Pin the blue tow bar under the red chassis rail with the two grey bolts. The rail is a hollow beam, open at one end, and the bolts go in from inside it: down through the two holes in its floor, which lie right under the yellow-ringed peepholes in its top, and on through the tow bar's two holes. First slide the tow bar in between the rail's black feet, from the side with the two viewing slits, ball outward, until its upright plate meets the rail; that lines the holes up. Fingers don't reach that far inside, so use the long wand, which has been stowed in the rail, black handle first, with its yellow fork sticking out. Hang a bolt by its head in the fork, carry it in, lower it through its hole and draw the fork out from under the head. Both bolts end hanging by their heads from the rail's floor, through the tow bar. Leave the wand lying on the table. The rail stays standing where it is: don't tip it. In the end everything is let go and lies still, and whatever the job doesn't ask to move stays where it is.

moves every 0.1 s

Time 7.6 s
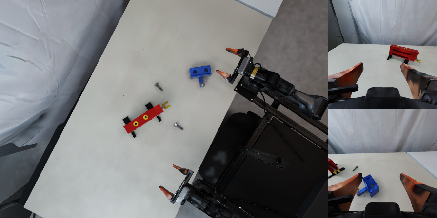C587 R567828324414527544547504588099 L505827194417524551552496586100

L500494508499503498495
L500488516498507497495
L501474531498514495492
L501462543498518494495
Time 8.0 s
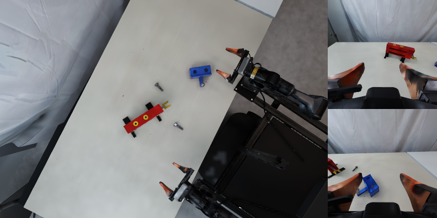C587 R567828324414527544547504588099 L506826198422530555557496582093

L499456553500520495493
L498456559501520496495
L498463556502517498492
L498470550502514499494
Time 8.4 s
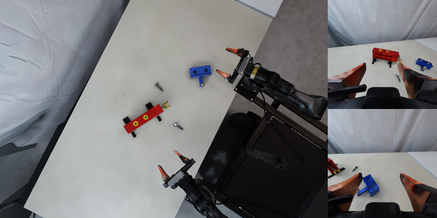C587 R567828324414527544547504588099 L506813217440536571574493566083

L498475546502511499500
L498482532502508499500
L499484533502507500495
L500486538502508500495
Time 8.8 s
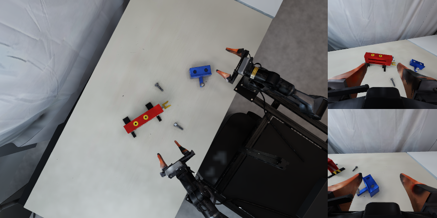C587 R567828324414527544547504588099 L506809228448538577581492559079

L501485545502509499500
L500487534502506500500
L502490534502506500495
L503493538502506500495
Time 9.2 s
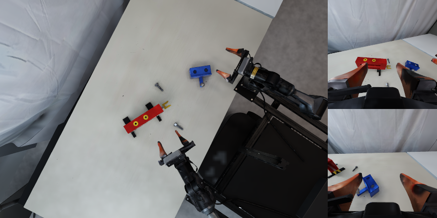C587 R567828324414527544547504588099 L506807240455538580585491552074

L504494545501507499500
L503494534502505500500
L505497534501505500494
L507500538501506500494
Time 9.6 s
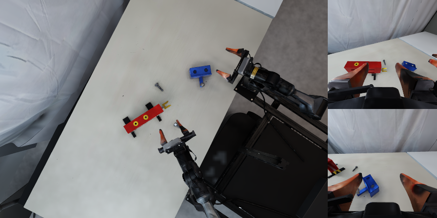C587 R567828324414527544547504588099 L508808251461541582588491547069

L509502544501507499500
L507500533502505500500
L509503532501505499495
L511506535501506500495
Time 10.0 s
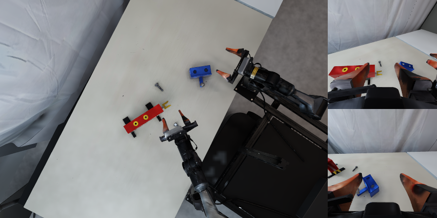C587 R567828324414527544547504588099 L511811262466542584590490542065

L514509540500507500500
L511506530501505500500
L513508529501505500494
L515511531500505500494
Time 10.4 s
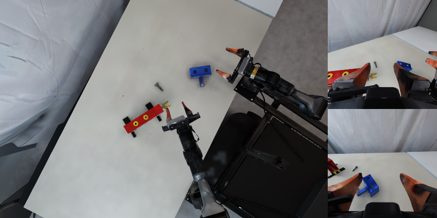C587 R567828324414527544547504588099 L515816272471545585593491537059

L519515536500506500500
L515510528500504500500
L516512525500504500495
L518515526499504500495
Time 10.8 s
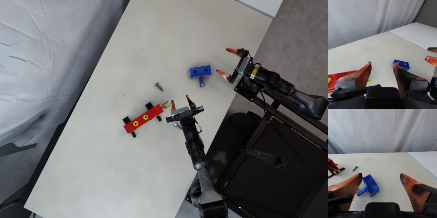C587 R567828324414527544547504588099 L520822280476547585594491532055

L522520529499504500500
L517515522500503500500
L518516520499503501495
L521519520499504501495
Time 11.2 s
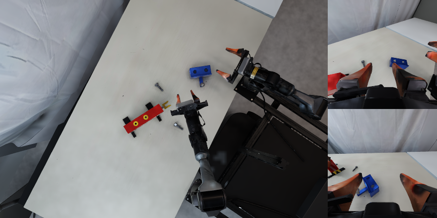C587 R567828324414527544547504588099 L526830286479551584596493528051

L525524522498505502500
L519517517499503501500
L519518516499503501494
L521520516499503501494
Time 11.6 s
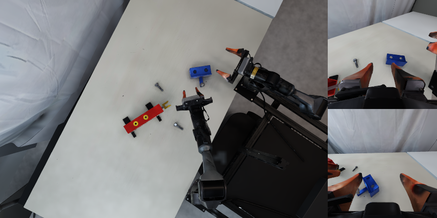C587 R567828324414527544547504588099 L533838291483554582597495524045

L525526518498504501500
L519519514499503501500
L520519511498503501495
L520520510498503502495
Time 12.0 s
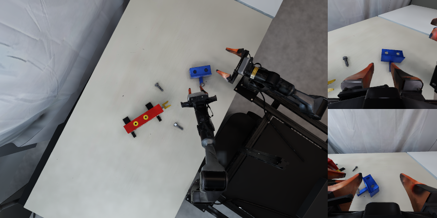C587 R567828324414527544547504588099 L540847293485557581598497520041

L521521509498503502500
L519519508499503502500
L514512507
L511508507501501501500
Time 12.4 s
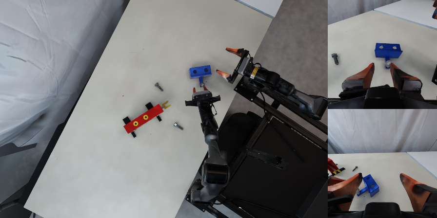C587 R567828324414527544547504588099 L545855294487560579599499517040

L510506507501501501500
L509506507
L508505506500501500500
L508504506
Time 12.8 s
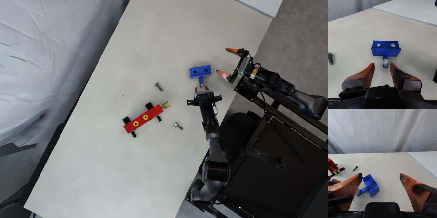C587 R567828324414527544547504588099 L547858295487561578599500516040

L508504506
L509505505500501501500
L508504505
L505501505
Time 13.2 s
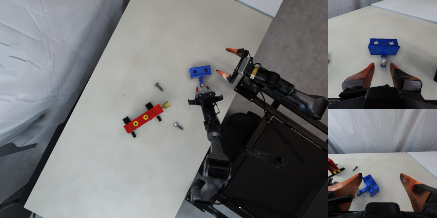C587 R567828324414527544547504588099 L549860295488562578599501515040

L503498505
L502497504
L502496504
L502496504
L502497504
L502497504
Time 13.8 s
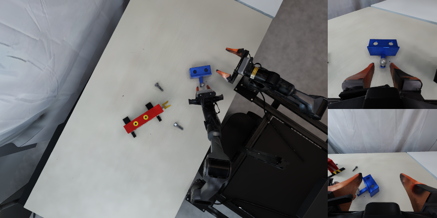C587 R567828324414527544547504588099 L549860296487561578599501515040

L502498502
hold
hold
hold
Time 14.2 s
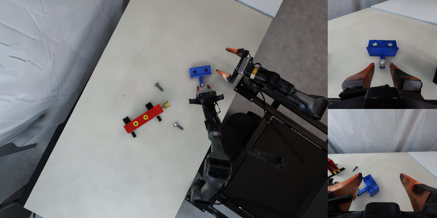C587 R567828324414527544547504588099 L550859296487561578599501515040

hold
L500504502
L500507504
L499515507
L500520510
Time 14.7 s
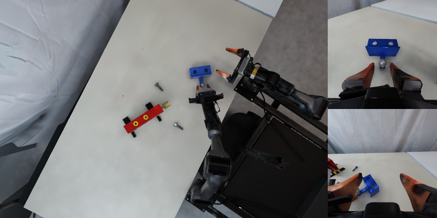C587 R567828324414527544547504588099 L550863298487561578599501515040

L500519510
L499516508
L499508505
L499503503
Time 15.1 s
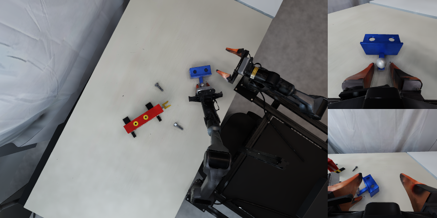C587 R567828324414527544547504588099 L550868300487561578599501515040

R497495497500497497495
R494490494499495494495
R486482490499490488492 L499499501501499500461
R480476487499487484494 L499499500501499500461
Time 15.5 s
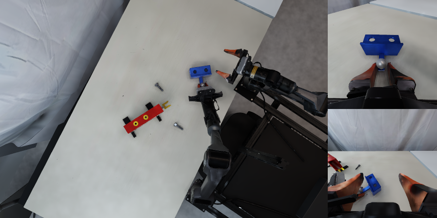C587 R564825322414535537541504591091 L550868300487561578599501515020

R473475485500484481492 L499500500500499500476
R469477484500483480495 L499500500500500500485
R465483484501483480493 L498486496500500500485
R463487483501483481494 L498472493500500500485
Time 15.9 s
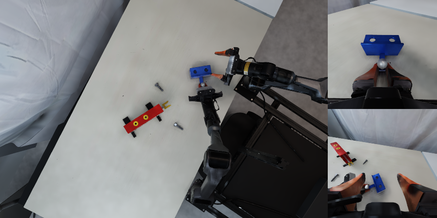C587 R554818317419554522524497597082 L550867300487561578599501515016

R473492487500488487500 L499473492
R476496488501490489494 L495471483501501502490
R476499488501490490495 L490473473502501504490
R472499487501489489500 L487474464502501505490
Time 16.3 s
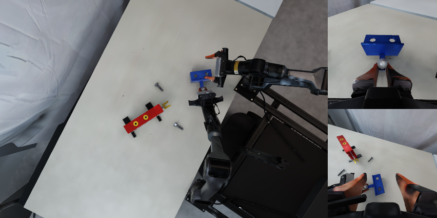C587 R546816313424564512511495599075 L549862292487563576599503514016

R478499490501491491500 L488477473503501504490
R477501487501491491495 L487476474504501504490
R475503485501490490495 L486475472505501504490
R471505483501489489500 L484474466506501505490
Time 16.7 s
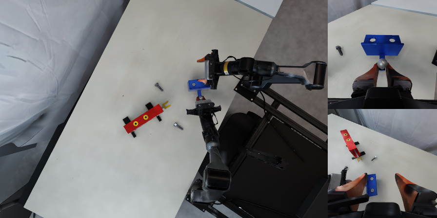C587 R538817309431572505501494600071 L545857281486563576599507512016

R477504487501491491500 L486477474506501504490
R477507485501491491494 L486478473506500504490
R475510482501490491494 L484478471506500504490
R471511479501489490500 L482478465506500504490
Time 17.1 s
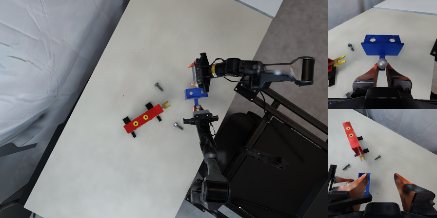C587 R531819305438578500491493599065 L542854272485562577599510511016

R478509483501491492500 L485481473506500503490
R478512481501490491495 L484482473507499503490
R477516478502489491495 L482482471507498503490
R474519475502488490500 L479482467507498504490
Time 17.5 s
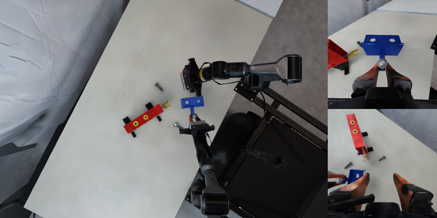C587 R521824298448585494478493597061 L536851259482559579598513512016

R480516480501491492500 L483484474507498503490
R481518479501491491495 L481487474507497503490
R481521476501490491495 L478489472507496503490
R479524472502488490500 L474489468507494503490
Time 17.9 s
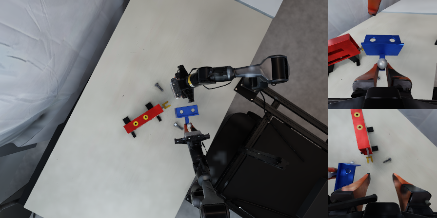C587 R514831291457590491468495595056 L529849249478556580597516516016

R484520478501490492500 L480490476506495502490
R486522478501491492494 L479493477505494502490
R486525475501490492494 L475495476505492501490
R484529472502489491500 L470497472505490501490
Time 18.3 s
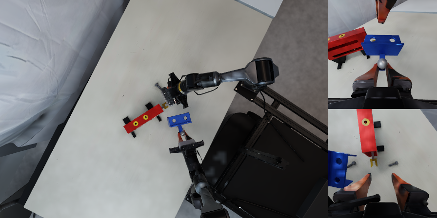C587 R510838285465593488460496591051 L522850241472555579596516523016

R489523477501491492500 L477497479505492501490
R492520481501492493500 L476500482504492499490
R494518482501493494500 L472503482503490498490
R493518482501493494500 L467508480502488497490
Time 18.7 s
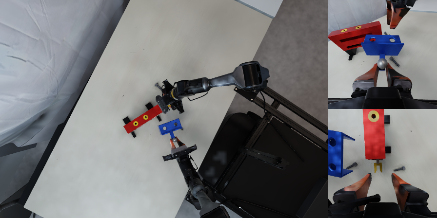C587 R506846278474596487451499587050 L512852232463555575592514535016

R495515485501494495500 L476508484501491497490
R498508491500496497500 L475512488501491495490
R500503495 L472516490501491493490
R500500497 L468518491501490492490
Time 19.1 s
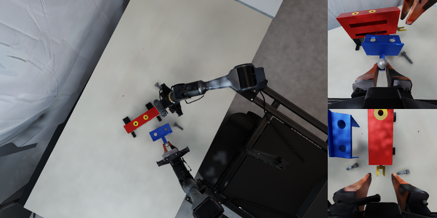C587 R505849275478597487448500585050 L503859226459560568588508546016

R500500498 L473510496503493495490
R500500497 L477508503504495497490
R500501498 L479507508504496498490
L481507510503497499490
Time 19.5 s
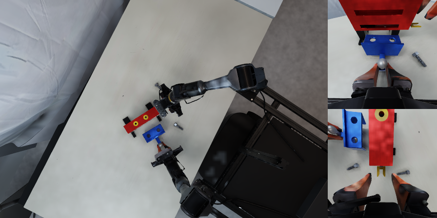C587 R505849275478597486447500585050 L497864226459563566586503551016

L483504509503497499490
L485502507503498500490
L488501507503498501490
L490500508503499501490
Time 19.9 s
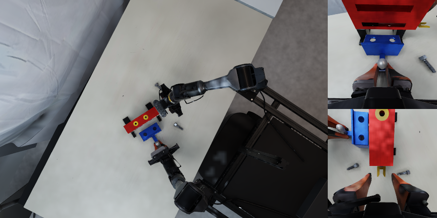C587 R505849275478597486447500585050 L493867228459563565585501553016

L492500509503500502490
L492501508
L493502507
L495501505
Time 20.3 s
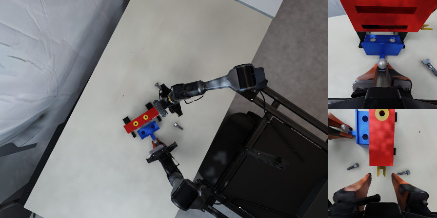C587 R505849275478597486447500585050 L491867231458561567585501553016

L497501503
hold
hold
hold
hold
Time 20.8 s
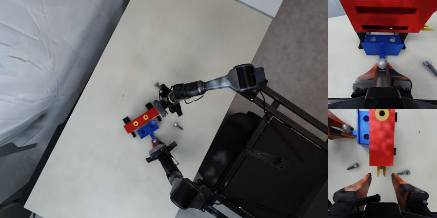C587 R505849275478597486447500585050 L491867231457561567585501553016

R500504500 L499501502
R499508499 L497501504
R498517498 L494501508
R497526498 L492501511
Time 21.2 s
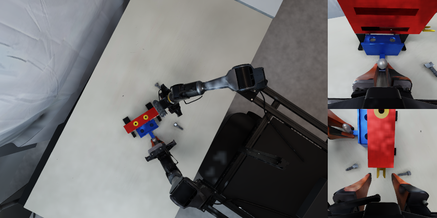C587 R504852275478597486447501585050 L489867233457560567585501553016

R498527498 L490501516
R499524498 L488501519
R499514499 L488501519
R500507500 L488501518
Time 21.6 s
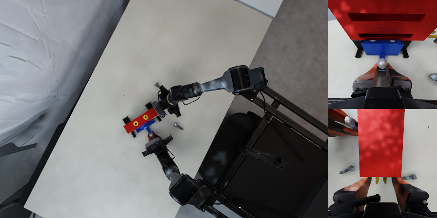C587 R504858274479597486447501585050 L486867239457560567585501553016

R501503500 L491502513
R501503500 L494502509
R501502500500499501460 L497502504
R501502500500499501460 L498502503
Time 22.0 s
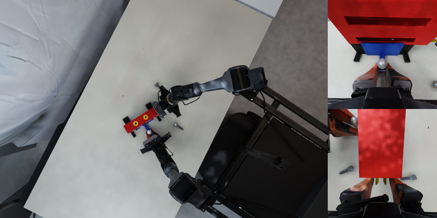C587 R503858274478597486447501585036 L484867242457560567585501553016

R501502500500500501464 L498502502
R501501501500500500473 L498502502
R502501501501500500473 L498501502
R502501500501500500473 L498501502
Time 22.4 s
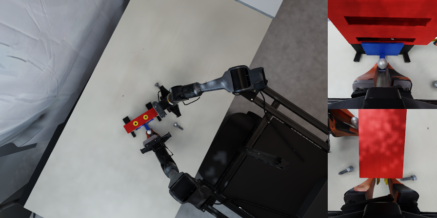C587 R503858274477596486447500585027 L484867242457560567585501553016

L498502502
L498502502
R508496504 L498501502500500499523
R514491509 L498501502500500499523
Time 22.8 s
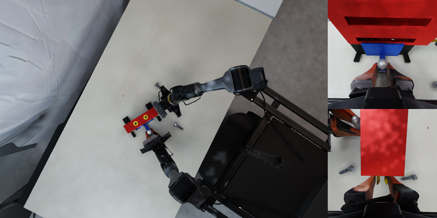C587 R505858274478596486447500585027 L483867242457560567584501554028

R524492517 L499502502500500499518
R530493522 L502503498
R532494526 L503503497
R520494519 L502502498
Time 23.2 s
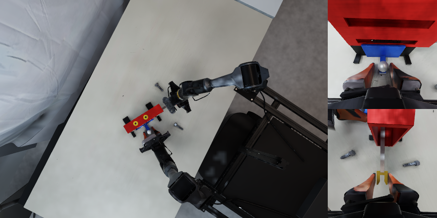C587 R516858280480597487446500584027 L483867243457560567584500554038

R519494519 L503496496
R522494521499501502490 L505490493
R528494525 L505484492
R519494518 L505486493
